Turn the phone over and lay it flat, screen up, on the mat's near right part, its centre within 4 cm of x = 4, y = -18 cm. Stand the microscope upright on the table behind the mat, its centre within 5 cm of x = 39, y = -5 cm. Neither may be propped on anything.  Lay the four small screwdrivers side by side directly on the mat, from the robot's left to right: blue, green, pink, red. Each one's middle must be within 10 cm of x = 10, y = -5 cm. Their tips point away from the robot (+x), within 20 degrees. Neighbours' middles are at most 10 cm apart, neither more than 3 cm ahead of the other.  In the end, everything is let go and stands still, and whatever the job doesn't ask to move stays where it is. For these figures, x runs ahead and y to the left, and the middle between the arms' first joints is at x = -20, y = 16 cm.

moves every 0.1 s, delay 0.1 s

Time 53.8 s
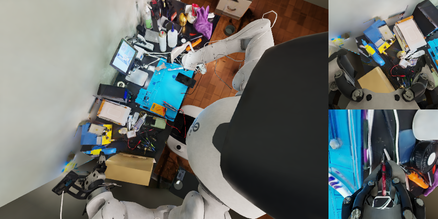C584 R530721383478578559519444581007e607624350 L411641206441558557569499572120e503647135

R493485494501500499494
R492478491
R493484494
R497493499
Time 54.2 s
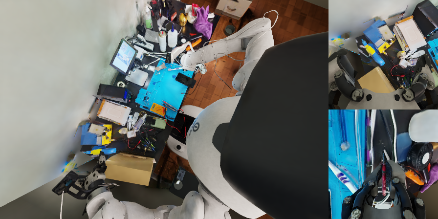C584 R528716380479578560519443580007e607623350 L411641206441558557569499572120e503647135

hold
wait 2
R497499495499501500494
R494500490
R490500487498501501494
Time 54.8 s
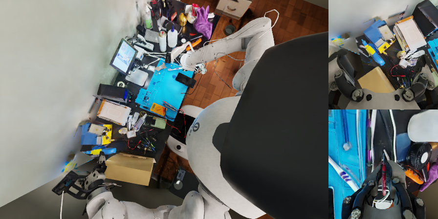C584 R527715379479578559519444580007e606623350 L411641206441558557569499572120e503647135

R491501486497501500494
R491500486497501500494
R491500486498501500494
R493500489
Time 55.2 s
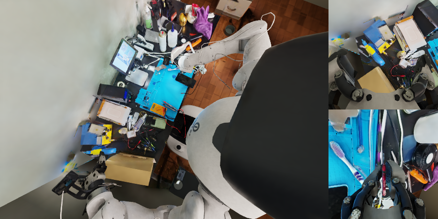C584 R524715374481580557521446582007e605627350 L411641206441558557569499572120e503647135

R494501488498501501494
R494501487497502501494
R494501484496502500494
R493500484497501500494
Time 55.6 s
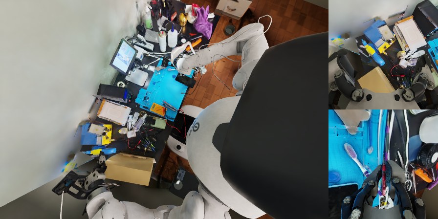C584 R522716369482581555523449583007e603629349 L411641206441558557569499572120e503647135

R493500485497501500494
R493501485497502500494e497512495
R493501485497502500494e496513494
R493501484496501500494
